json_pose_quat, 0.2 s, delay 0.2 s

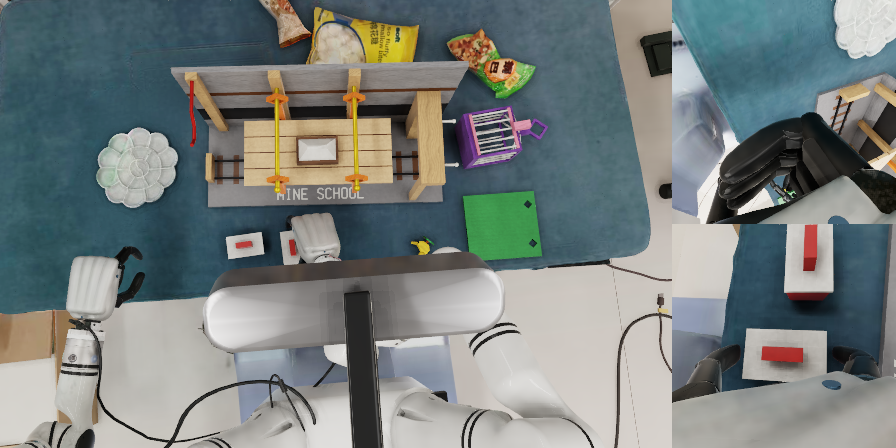R 317 80 27, -13 50 -86, 99 9 -9, 88, tips -2 80 137, -11 157 146, -18 70 92, -34 75 80, -51 77 69. L 299 355 141, 30 -50 -81, 91 -10 40, 24, tips -2 98 117, 17 122 145, 20 69 88, 37 74 78, 53 78 69. Camera 193 3 1127, 15 -1 -99, -10 -100 0
{"right": {"position": [0.317, 0.080, 0.027], "rotation": [0.226, -0.658, -0.704, -0.144], "gripper": 0.088, "thumb": [-0.002, 0.080, 0.137], "index": [-0.011, 0.157, 0.146], "middle": [-0.018, 0.070, 0.092], "ring": [-0.034, 0.075, 0.080], "little": [-0.051, 0.077, 0.069]}, "left": {"position": [0.299, 0.355, 0.141], "rotation": [0.305, 0.740, 0.598, -0.044], "gripper": 0.024, "thumb": [-0.002, 0.098, 0.117], "index": [0.017, 0.122, 0.145], "middle": [0.020, 0.069, 0.088], "ring": [0.037, 0.074, 0.078], "little": [0.053, 0.078, 0.069]}}

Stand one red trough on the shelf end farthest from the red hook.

{"right": {"position": [0.317, 0.079, 0.026], "rotation": [0.223, -0.656, -0.707, -0.142], "gripper": 0.026, "thumb": [-0.001, 0.086, 0.133], "index": [-0.012, 0.148, 0.148]}, "left": {"rotation": [0.305, 0.741, 0.597, -0.044], "gripper": 0.030, "index": [0.017, 0.121, 0.145]}}
